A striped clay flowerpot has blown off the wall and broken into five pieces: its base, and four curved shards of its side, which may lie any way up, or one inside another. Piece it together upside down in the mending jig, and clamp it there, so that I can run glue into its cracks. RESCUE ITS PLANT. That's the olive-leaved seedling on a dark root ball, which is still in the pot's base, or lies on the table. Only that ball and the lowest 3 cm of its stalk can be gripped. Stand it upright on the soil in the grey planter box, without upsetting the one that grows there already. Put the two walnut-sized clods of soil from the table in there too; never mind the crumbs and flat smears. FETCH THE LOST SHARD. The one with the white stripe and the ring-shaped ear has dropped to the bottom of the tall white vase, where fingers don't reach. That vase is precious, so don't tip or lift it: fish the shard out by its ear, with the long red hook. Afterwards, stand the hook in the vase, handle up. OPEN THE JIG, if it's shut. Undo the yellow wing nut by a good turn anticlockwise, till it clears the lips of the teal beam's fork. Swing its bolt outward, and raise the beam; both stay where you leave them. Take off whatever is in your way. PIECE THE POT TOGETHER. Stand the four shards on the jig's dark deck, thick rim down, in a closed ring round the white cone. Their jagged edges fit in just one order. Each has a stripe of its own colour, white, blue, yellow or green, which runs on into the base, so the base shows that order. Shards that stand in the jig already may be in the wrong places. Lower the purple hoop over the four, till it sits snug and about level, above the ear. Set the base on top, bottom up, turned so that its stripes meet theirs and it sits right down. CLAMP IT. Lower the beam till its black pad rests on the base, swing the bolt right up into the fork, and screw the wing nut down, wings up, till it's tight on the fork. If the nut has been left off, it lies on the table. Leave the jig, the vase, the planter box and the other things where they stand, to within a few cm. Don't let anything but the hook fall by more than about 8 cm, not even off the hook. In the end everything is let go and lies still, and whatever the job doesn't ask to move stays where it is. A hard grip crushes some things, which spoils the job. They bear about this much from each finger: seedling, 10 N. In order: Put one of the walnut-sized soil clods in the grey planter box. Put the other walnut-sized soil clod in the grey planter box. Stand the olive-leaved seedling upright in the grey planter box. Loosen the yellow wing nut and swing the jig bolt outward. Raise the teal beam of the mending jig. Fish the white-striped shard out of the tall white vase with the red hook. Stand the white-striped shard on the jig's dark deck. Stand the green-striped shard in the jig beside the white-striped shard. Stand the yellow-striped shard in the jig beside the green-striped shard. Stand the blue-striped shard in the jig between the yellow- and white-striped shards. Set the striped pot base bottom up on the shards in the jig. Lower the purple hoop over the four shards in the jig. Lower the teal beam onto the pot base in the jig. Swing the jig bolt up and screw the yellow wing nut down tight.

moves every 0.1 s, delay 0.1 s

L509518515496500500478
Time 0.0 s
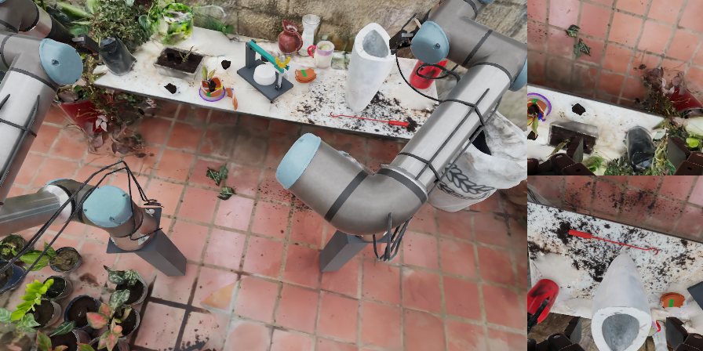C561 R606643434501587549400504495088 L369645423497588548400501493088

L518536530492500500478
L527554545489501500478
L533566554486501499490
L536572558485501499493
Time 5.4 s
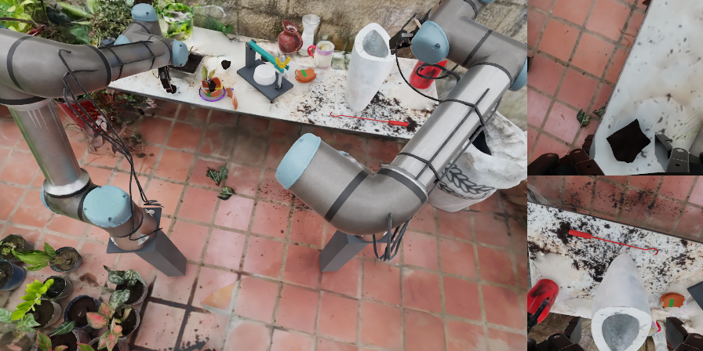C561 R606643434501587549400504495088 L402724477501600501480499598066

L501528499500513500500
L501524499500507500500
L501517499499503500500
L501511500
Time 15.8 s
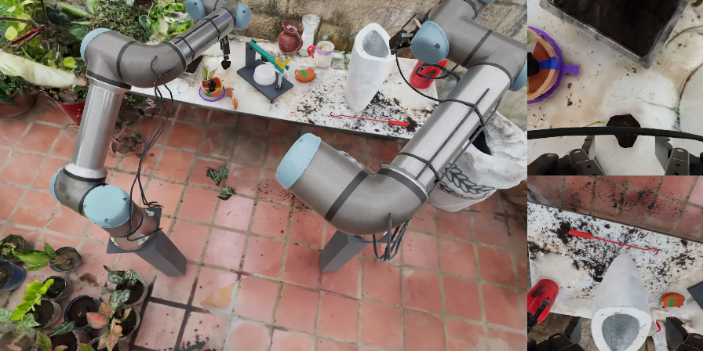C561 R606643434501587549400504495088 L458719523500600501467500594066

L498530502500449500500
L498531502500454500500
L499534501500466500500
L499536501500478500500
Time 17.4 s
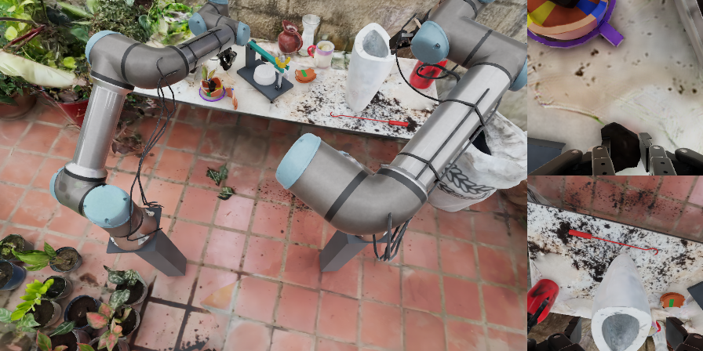C561 R606643434501587549400504495088 L457734523500600501421499561033

L500501500500500500467
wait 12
L500484499
L499468499
L491445497500496500490
L484424497500493500490
L464421493500489500490
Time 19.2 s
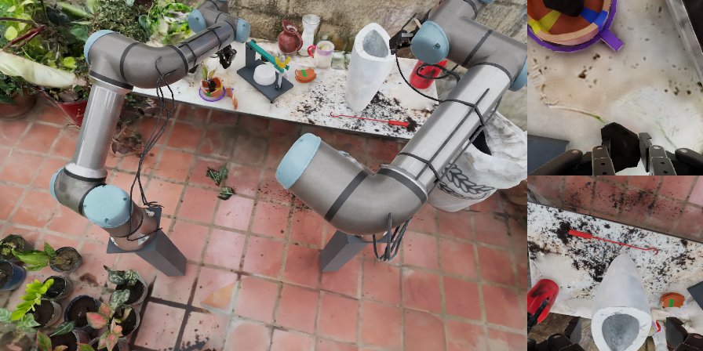C561 R606643434501587549400504495088 L456729523500600500420500560033

L446424489500487500490
L427441485500486500490
L413457482501486499490
L404474479500485500490
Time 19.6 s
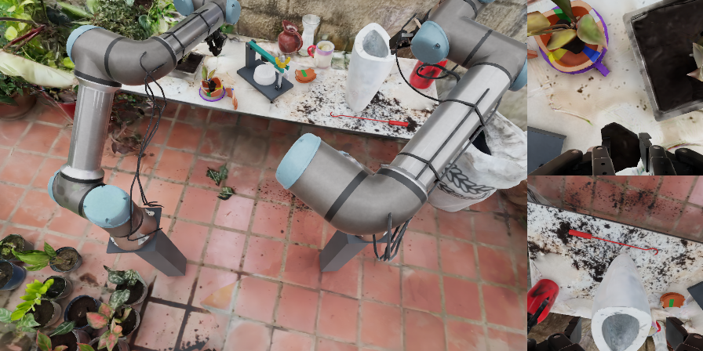C561 R606643434501587549400504495088 L445712521500600500415500552033

L399485478501485499490
L397491477500485500490
L395495476500485500490
L404501478500487500490
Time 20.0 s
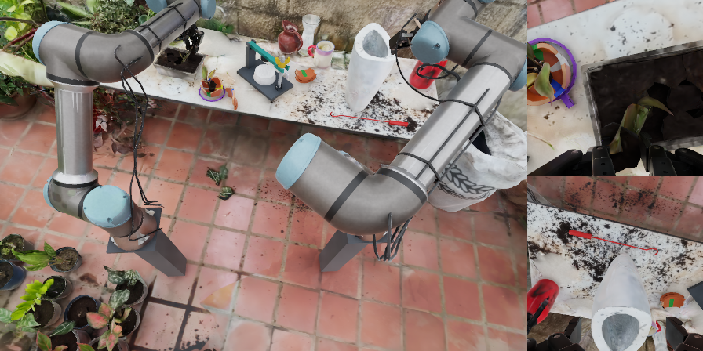C561 R606643434501587549400504495088 L421708516500600500409500541033

L412506480501488500490
L436517485501491500490
L457527490501494500490
L475528494501497500490
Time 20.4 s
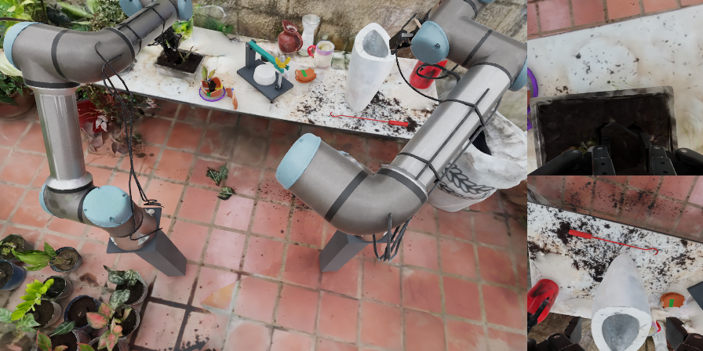C561 R606643434501587549400504495088 L401709511500600500405500532033

L487526497
L494518499500499500522
L497512500500499500522
L498507500500500500522
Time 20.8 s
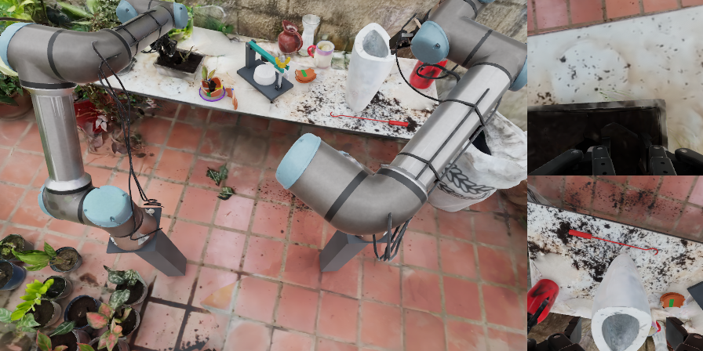C561 R606643434501587549400504495088 L396715510500600501405499530033

L499504500500500500522
L499502500500500500517
hold
hold
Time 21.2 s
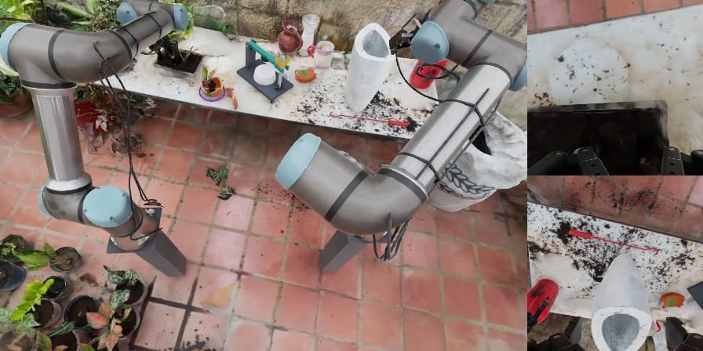C561 R606643434501587549400504495088 L396717510500600501405499530055

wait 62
L500482500
L501464500
L501458500
L501458500
L509471492504482495533
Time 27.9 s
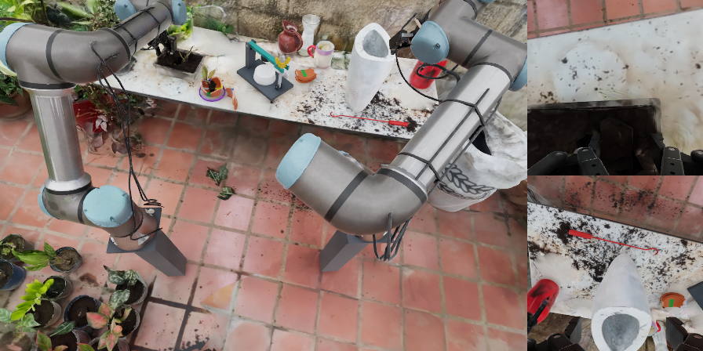C561 R606643434501587549400504495088 L396711510500600501405499530055

L518483484508465490533
L526494477511450485533
L531501471512439480533
L534504469511435476518
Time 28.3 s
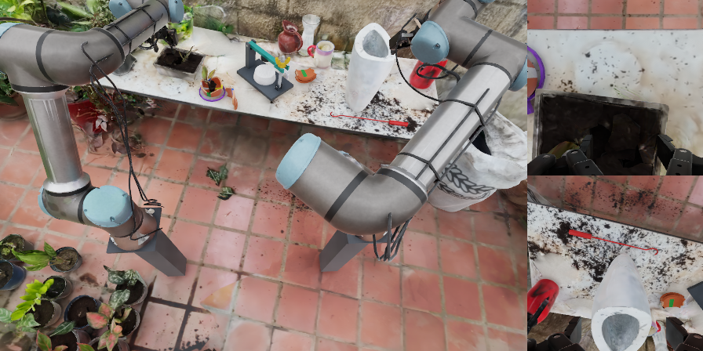C561 R606643434501587549400504495088 L400705507505600507400505507077

L535505467510433473500
L535506467507432470500
L535506466505433467500
L535506466503434464500
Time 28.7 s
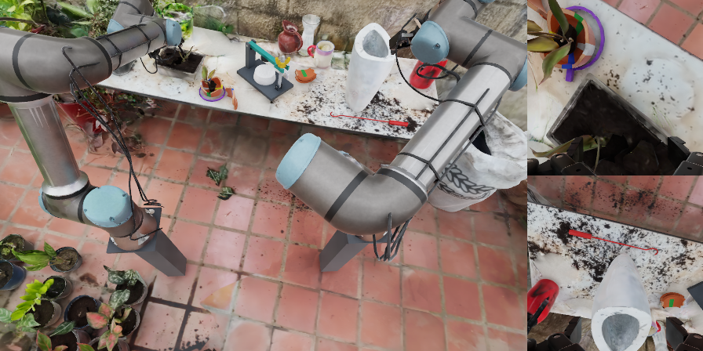C561 R606643434501587549400504495088 L408706500517596523415526455087

L535506466501435461500
L536506466499437458500
L536506466497439456500
L536506466495441453500
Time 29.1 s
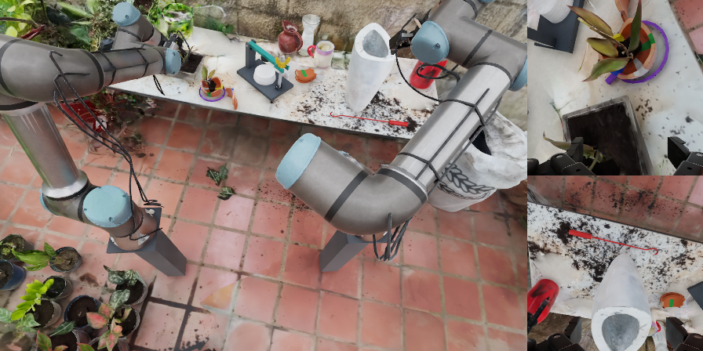C561 R606643434501587549400504495088 L417708493529587539462548421087

L535505465493443451500
L535505465491446448500
L535505465490448446500
L535505465488451444500
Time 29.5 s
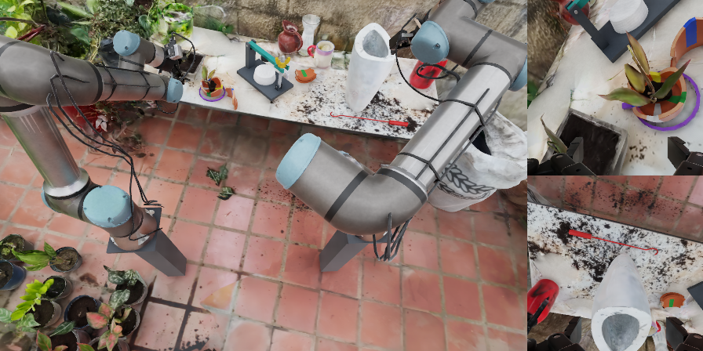C561 R606643434501587549400504495088 L425709485540575553523547415087

L535506465486454442500
L528505470488463450500
L523504475489471458500
L515503483493481472500
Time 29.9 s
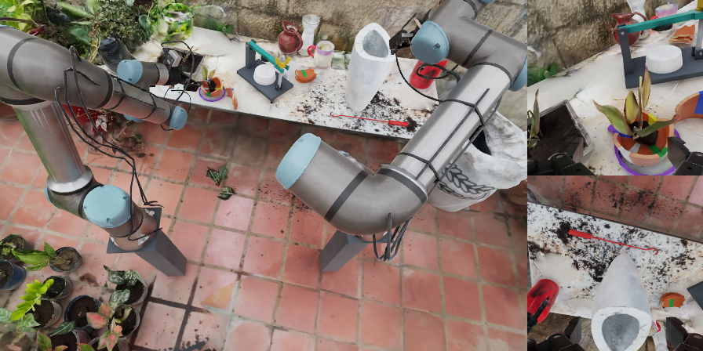C561 R606643434501587549400504495088 L434710478549560564569518430087

L509503489495489483500
L504503494497494491500
L502503497498497496500
L500503498
